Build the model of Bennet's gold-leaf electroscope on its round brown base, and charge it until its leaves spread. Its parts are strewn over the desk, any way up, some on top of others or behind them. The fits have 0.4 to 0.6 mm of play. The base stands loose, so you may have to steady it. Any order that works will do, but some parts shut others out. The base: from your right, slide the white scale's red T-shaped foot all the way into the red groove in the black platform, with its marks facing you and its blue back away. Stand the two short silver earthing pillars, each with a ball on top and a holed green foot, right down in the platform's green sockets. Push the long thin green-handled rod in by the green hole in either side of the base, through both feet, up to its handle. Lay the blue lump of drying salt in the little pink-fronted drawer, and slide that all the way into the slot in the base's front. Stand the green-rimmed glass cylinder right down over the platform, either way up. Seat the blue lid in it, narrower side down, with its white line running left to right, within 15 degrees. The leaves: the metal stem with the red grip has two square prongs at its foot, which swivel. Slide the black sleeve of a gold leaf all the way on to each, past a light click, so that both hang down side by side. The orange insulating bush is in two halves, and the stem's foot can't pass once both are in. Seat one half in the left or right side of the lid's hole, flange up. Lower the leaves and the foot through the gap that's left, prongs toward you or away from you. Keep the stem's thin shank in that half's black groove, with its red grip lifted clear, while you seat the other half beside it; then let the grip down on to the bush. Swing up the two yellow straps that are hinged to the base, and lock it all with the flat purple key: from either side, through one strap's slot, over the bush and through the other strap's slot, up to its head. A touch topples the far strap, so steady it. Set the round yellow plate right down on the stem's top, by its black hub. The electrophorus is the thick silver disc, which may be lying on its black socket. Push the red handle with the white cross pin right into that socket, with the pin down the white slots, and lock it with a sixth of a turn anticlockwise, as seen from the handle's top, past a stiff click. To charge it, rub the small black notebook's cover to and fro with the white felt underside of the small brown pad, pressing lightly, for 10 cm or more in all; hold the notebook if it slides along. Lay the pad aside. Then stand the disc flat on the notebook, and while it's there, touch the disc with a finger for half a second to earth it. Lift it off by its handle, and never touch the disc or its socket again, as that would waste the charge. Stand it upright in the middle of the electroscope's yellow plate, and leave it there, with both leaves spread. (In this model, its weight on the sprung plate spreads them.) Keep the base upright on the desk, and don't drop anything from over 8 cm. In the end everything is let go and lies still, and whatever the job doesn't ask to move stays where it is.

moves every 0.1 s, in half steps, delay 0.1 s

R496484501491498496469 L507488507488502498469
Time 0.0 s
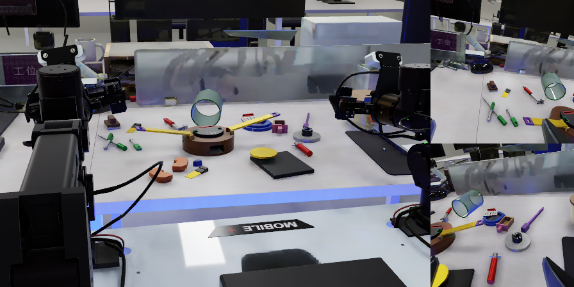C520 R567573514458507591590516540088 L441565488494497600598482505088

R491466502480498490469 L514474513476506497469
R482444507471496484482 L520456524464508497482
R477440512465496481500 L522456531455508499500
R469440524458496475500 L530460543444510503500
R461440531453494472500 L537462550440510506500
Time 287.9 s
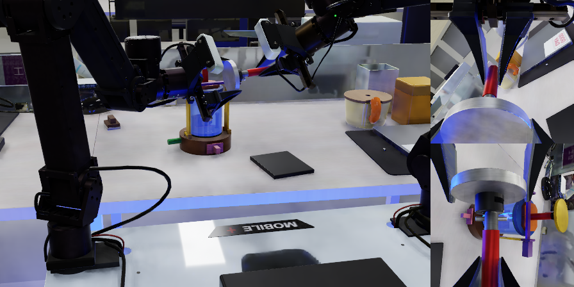C520 R520560511427559534471428563014 L509563505590500544531571436066

R485498493
R487498493
R485498495
R487498495
R485498495
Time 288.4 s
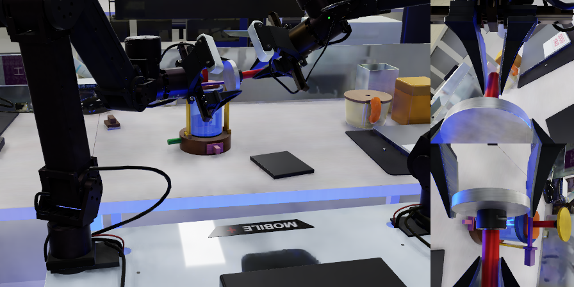C520 R517560509427559534471428563014 L509563505590500544531571436066

R480498490
R482498488497496504490 L503498496
R500500500500500500490 L505496495
R500500500 L507494495
L505496495
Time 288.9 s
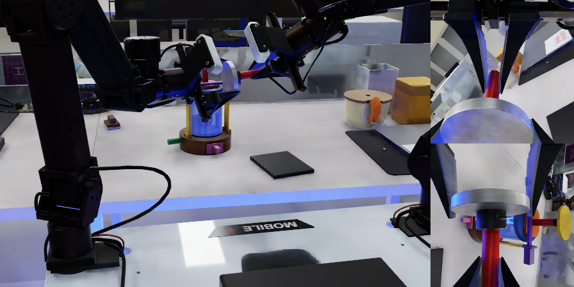C520 R516561510429560537472428563014 L509563506589501545532570436066

L505496495
R502500500 L505496495
R506500501 L505496495
R504500501 L503496495
L503498496
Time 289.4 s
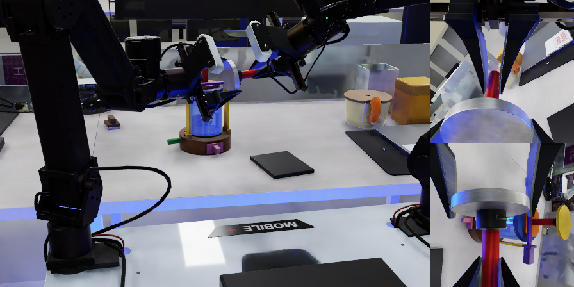C520 R517560510428560536472428563014 L509563506589500545532570436066

hold
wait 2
L501500496485504495490
L501500496469506490490
L501500496460506486490
L501500496458506483490
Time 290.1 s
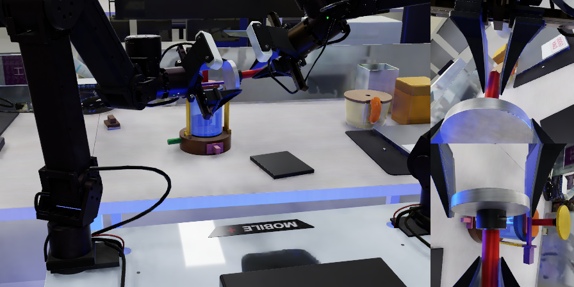C520 R517561510428560536471428563014 L509563505590502543534559427066

L501500496457506483490
L501498496457508483490
L501498496456508485490
L501498496458508485490
L501498496458506483490
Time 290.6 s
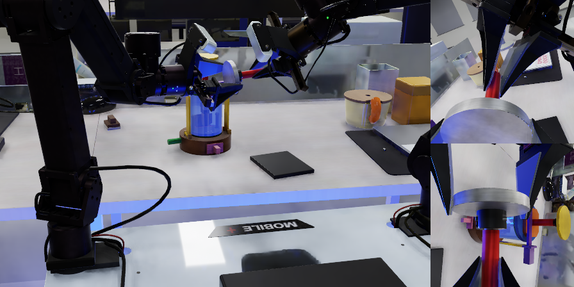C520 R517561510428559536471428563014 L510563505592504539536531412066

L501498496458506483490
L500498498458506483490
L500496498458508483490
L500496498457506483490
L500496498458506483490
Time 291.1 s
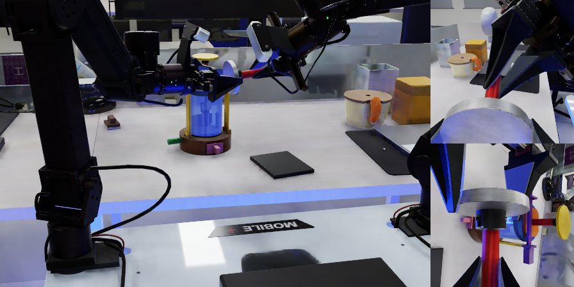C520 R517560510428559536472428563014 L510562504594504535535496406066

L500498498458506483490
L501496496458506483490
L498496498473504491490
L498496498487504495490
L500500500500500500490
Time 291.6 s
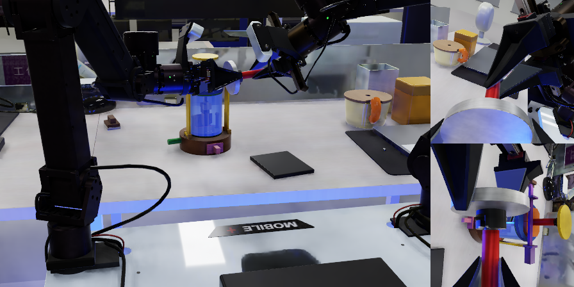C520 R517561510428560536472428564014 L510562504595503531530470410066

L500500500500500500490
hold
hold
L500500500500500500518
L500500500500500500518
L500500502500500500515
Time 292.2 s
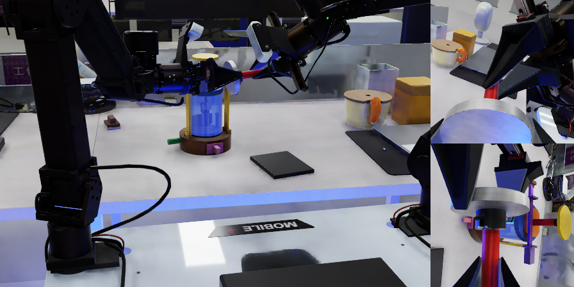C520 R517561510428560536471428563014 L510561503596503529529470409074

R500496500 L494506507
R500494500 L494506507498494502500
R498494498 L494506507498494502500
R498496498 L494506507498494502500
R500496500 L494506507498494502500
R500496500 L497506505
R498496498 L497504505
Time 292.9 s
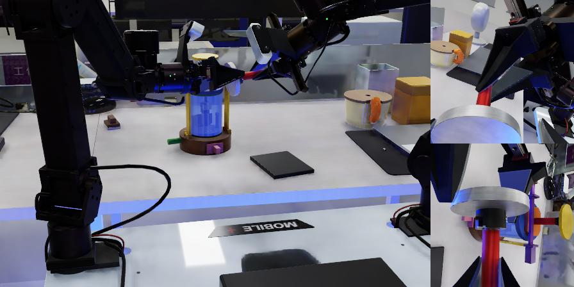C520 R517561510429560536471428563014 L511561503596503529528470409082

hold
hold
hold
R517486508491506506490 L481500494
R535476517479512512490 L462500488
R571476533460524525490 L439498490500498500500
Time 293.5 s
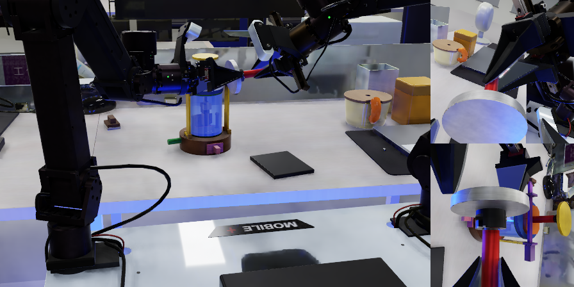C520 R519559511428559536475429566014 L508561503595503531531469410082

R594486538446530534490 L426498493498496502500
R621494537435538550490 L429494539495478505500
R633502529428540563490 L441492580492464509500
R628492512435536570490 L438492612492450511500
R617480497444530572490 L431496621489444512500
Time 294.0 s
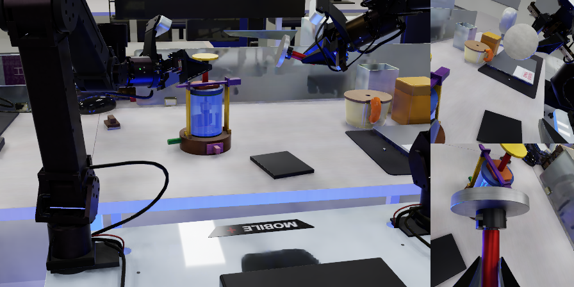C520 R547555523420546540523462590014 L492559512588507547547467418082

R587474485461520561490 L421498617489442514500
R563476480472512549490 L414498611487442514500
R526486481482504529490 L419506600487444514500
R505496487489498516490 L426512591489446516500
R494504489492496509490 L430532592488440518500
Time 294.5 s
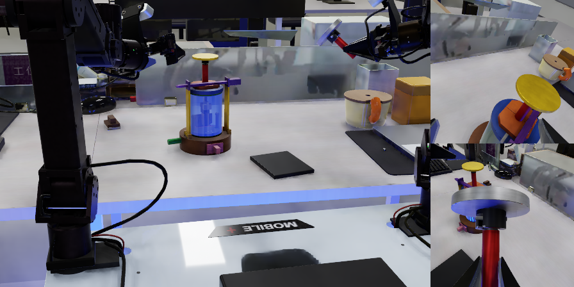C520 R565549523415525546546494588014 L475559539556521580581468451082

R494504491495496505490 L429548598487434522500
R495504493497496505490 L427572589488436520500
R495502493497496504490 L423584578490442518500
R497502495 L420592563494446519500
R499502496 L419588555496448520500
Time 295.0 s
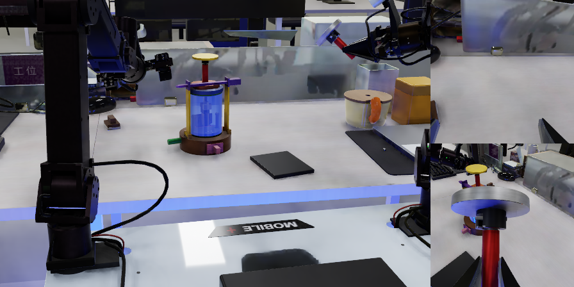C520 R564550522414524545545497589014 L458577559509538592598481498082

L418590543498450520500
L416592534498450522500
L431576521498458518500
L444554513499466514500
L470518508505480507500
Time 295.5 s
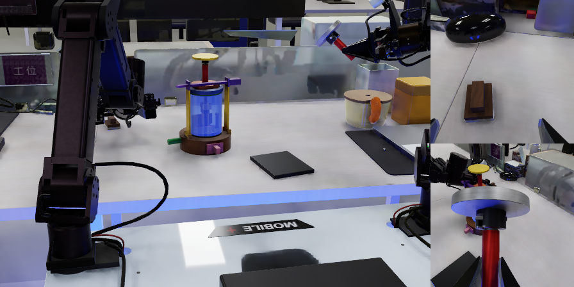C520 R564550522413524544545498589014 L442601567470542586594499533082

L485498505505492503500
L495490505
L499492504
L500494502
L500494502
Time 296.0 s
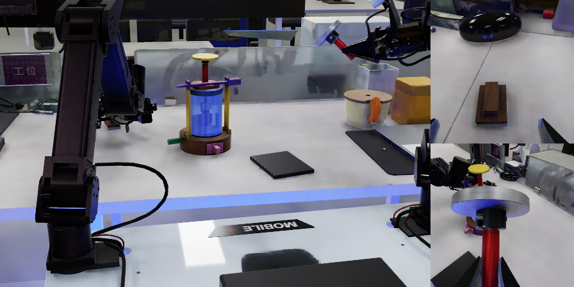C520 R564550522413524544545498589014 L439603568465540584592500538082

L500496502
hold
hold
hold
hold
L500500500500500500460
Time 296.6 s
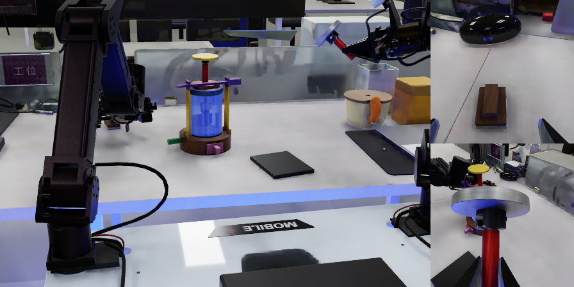C520 R564550522413524544545498589014 L439602568465539585592500538082

L500500500500500500460
L500500500500500500467
L500500500500500500486
hold
hold
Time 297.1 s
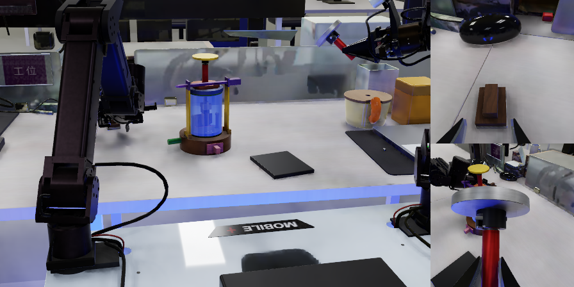C520 R564550522413524544545498589014 L439602568465539585592500538036

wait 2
L497502505
L493504513
L489510522
L489514526
L491516525498500500500
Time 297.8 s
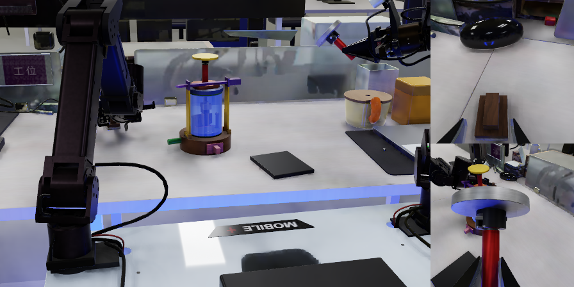C520 R564550522413524544545498589014 L437602571464538585592499540036

L494514519
L497512514
L495512513
L495512513
L498512512
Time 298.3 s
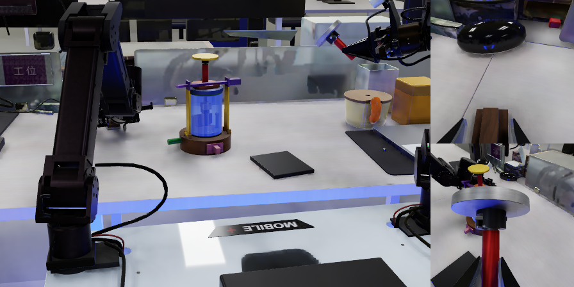C520 R564550522413524544545498589014 L435604576463538585591499540036

L498510510
L500510510
L499508506
L502508502
L502506500
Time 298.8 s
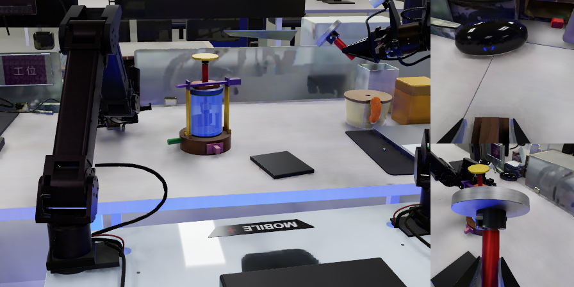C520 R564550522413524544545498589014 L434605578463538585591499540036

L504506501
L504506501
L502506500
L502506500
hold
hold
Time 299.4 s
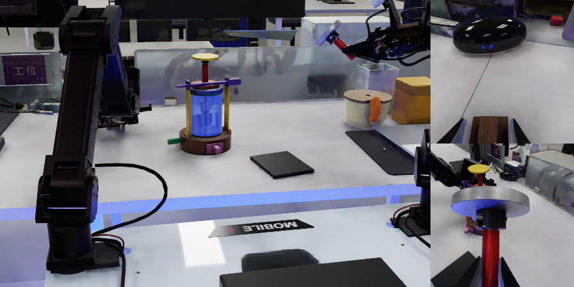C520 R564550522413524544545498589014 L434606578464539585592500540036

hold
hold
L500500500500500500464
L500500500500500500464
L500500500500500500478
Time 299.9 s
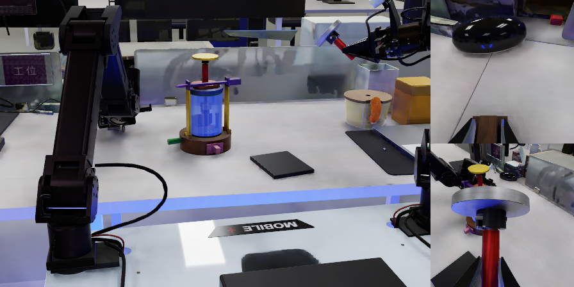C520 R564550522413524544545498589014 L434606578464539585592500539018

L500500500500500500487
L500500500500500500487
L500500500500500500487
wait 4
L500492500
L500484498
L507454495498502500490
L514426493
L540402475502510500490
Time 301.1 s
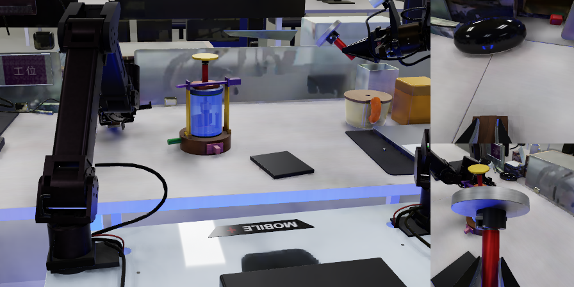C520 R564550522413524544545498589014 L434602577464541584592500539014

L566398458502518500490
L581402441500524500490
L583408431500526500490
L579416420500526500490
L577422414498528500490
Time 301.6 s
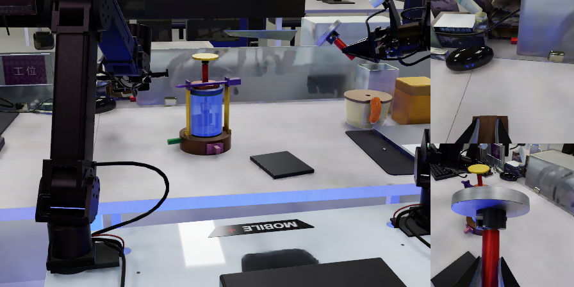C520 R564550522413524544545498589014 L450579565478540589597500524014

L574430405498528500490
L572438398498528500490
L581452400500532500490
L589464404500536502490
L595474403500540502490
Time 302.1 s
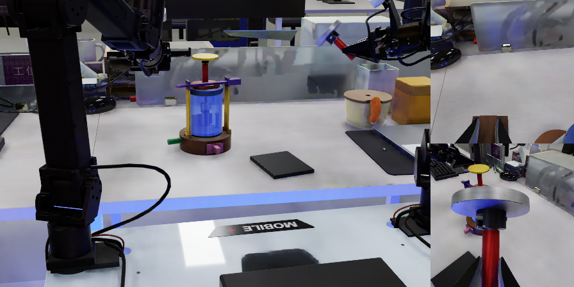C520 R564550522413524544545498589014 L469563542500540592600499500014

L594478401500542502490
L593492415500540500490
L594506429500538500490
L603538466500532500490
L613554496502528500490
